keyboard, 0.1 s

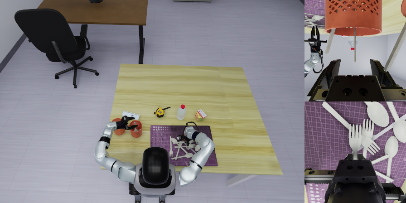R 250 1143 458, 1 100 2, 13 2 -99, 8. L -103 1023 544, 87 31 38, -40 1 92, 55. Camera 1184, 1 82 57, 100 -1 0

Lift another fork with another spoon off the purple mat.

R> d7 s2 e4 x8
